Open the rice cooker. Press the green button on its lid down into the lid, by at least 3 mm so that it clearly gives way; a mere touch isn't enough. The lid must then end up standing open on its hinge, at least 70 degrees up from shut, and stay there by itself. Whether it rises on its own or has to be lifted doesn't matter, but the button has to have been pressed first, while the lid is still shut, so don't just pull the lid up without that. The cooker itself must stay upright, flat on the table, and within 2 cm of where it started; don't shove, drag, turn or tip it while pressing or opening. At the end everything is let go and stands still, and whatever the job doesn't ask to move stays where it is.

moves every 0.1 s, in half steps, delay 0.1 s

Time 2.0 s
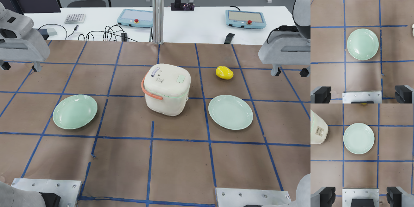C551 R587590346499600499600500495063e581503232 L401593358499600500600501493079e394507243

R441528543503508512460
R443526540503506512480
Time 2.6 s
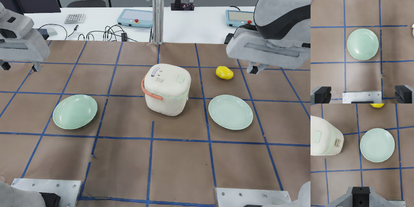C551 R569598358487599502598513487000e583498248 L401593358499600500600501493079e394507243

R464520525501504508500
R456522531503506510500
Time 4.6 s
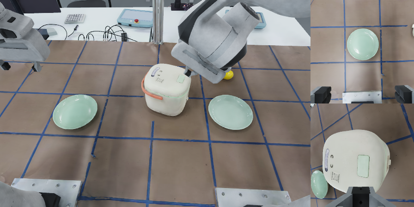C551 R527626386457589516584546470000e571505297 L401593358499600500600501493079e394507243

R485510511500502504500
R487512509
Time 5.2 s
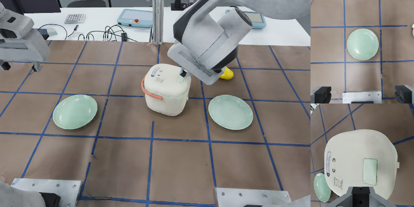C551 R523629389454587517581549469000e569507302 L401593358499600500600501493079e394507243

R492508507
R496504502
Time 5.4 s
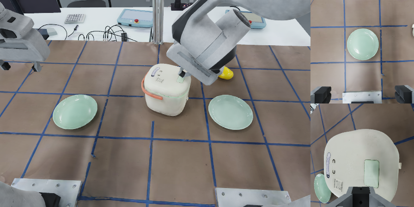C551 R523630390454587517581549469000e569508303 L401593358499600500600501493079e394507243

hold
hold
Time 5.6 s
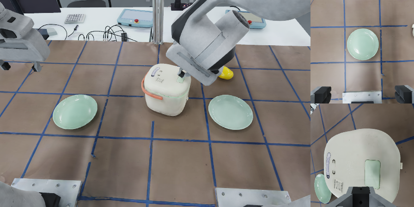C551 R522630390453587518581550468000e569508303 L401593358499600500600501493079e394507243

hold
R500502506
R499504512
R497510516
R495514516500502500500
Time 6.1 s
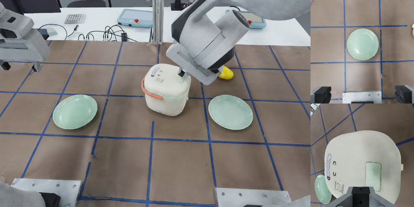C551 R522630391453587518581550468000e569509304 L401593358499600500600501493079e394507243

R497518514
R497518512
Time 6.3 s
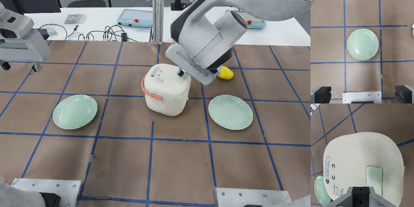C551 R522632393453587518580550468000e568510306 L401593358499600500600501493079e394507243

R499520508500502500500
R498520506
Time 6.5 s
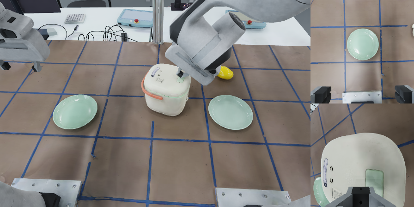C551 R522634394454587518580550467000e568511307 L401593358499600500600501493079e394507243

R498520502
R498520502
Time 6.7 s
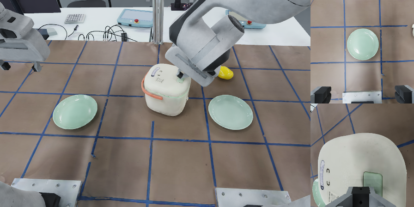C551 R522635394454587519580550467000e568512309 L401593358499600500600501493079e394507243

R500520502
R500526502
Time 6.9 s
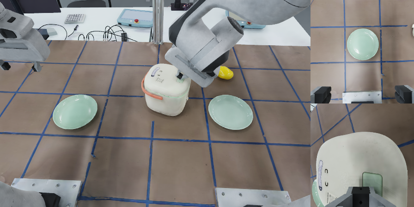C551 R521636394454587519580550467000e568512309 L401593358499600500600501493079e394507243

R500528502
R500500500
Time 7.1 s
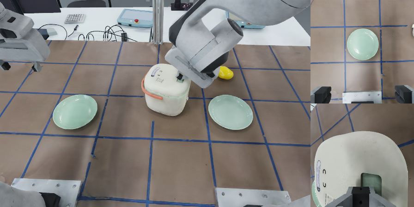C551 R521637394453586519580551467000e568513310 L401593358499600500600501493079e394507243

hold
R500500498
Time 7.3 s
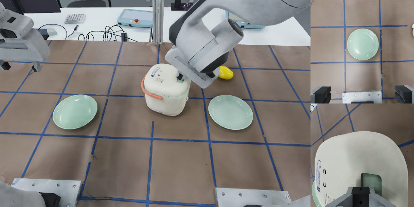C551 R521637394453586519580551467000e568513310 L401593358499600500600501493079e394507243

hold
R504474498
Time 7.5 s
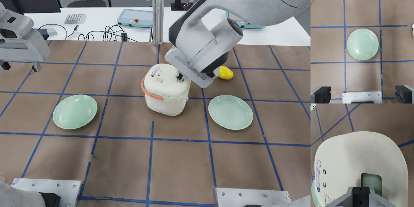C551 R521637394454586519580550467000e568513310 L401593358499600500600501493079e394507243

R508450495
R525420488
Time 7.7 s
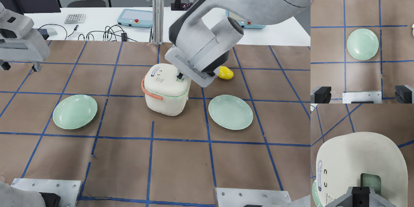C551 R521636394454586519580550467000e568513310 L401593358499600500600501493079e394507243

R539414479
R558418472500500500540
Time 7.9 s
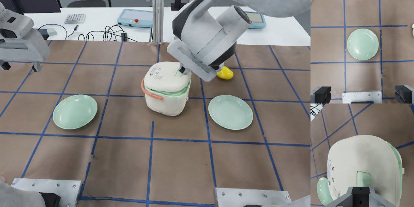C551 R524626393453586520580551467000e570507301 L401593358499600500600501493079e394507243

R564420469500500500540
R560440471498500500540
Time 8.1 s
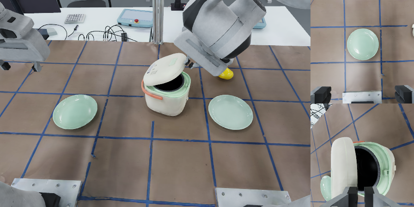C551 R530617391453586520580551467019e573503293 L401593358499600500600501493079e394507243

R550454476498498500540
R523480488498498500533
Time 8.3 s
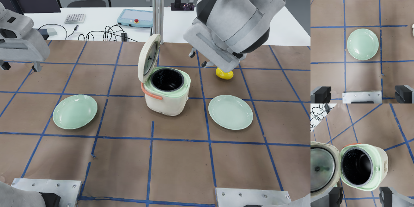C551 R535611388453586520579551467045e576500287 L401593358499600500600501493079e394507243

R508496493498500500520
R498504498
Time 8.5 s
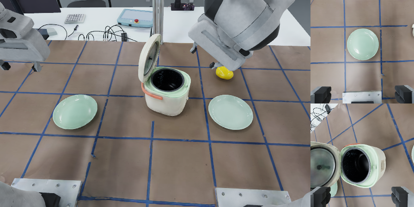C551 R538609387453586520579551467076e577499283 L401593358499600500600501493079e394507243

hold
hold
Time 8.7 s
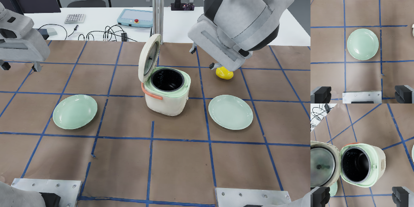C551 R538609387453586519579551467076e577499283 L401593358499600500600501493079e394507243

hold
hold
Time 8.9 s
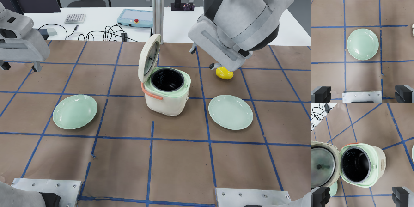C551 R538609387453586519579551467076e577499283 L401593358499600500600501493079e394507243

hold
hold
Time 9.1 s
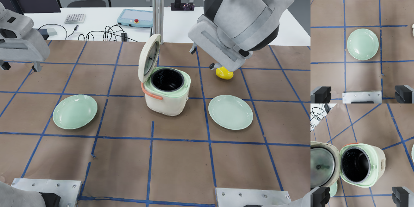C551 R538609387453586519579551467076e577499283 L401593358499600500600501493079e394507243

hold
hold
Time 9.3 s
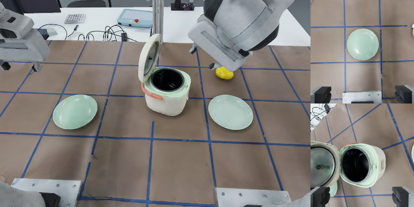C551 R538609387453586519579551467076e577499283 L401593358499600500600501493079e394507243

hold
hold
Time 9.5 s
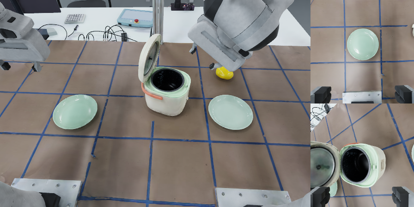C551 R538609387453586519579551467076e577499283 L401593358499600500600501493079e394507243

hold
hold
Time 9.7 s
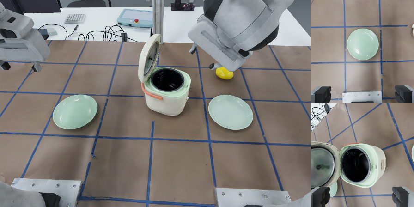C551 R538609387453586519579551467076e577499283 L401593358499600500600501493079e394507243

done
